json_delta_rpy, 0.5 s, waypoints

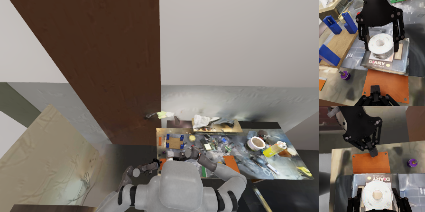R 288 -11 53, 2 53 -85, 100 -3 1, 57. L 286 80 29, 42 -78 -47, -90 -29 -33, 0. Camera -63 66 1197, 65 3 -76, 4 -100 -1

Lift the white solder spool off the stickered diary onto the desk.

{"right": {"position": {"x": 5.9, "y": -66.4, "z": 18.7}, "rotation": {"roll": -0.2, "pitch": 1.8, "yaw": 0.1}, "grip": 0.24}, "left": {"position": {"x": 0.2, "y": 0.1, "z": 0.0}, "rotation": {"roll": 0.0, "pitch": -0.1, "yaw": 0.0}}}
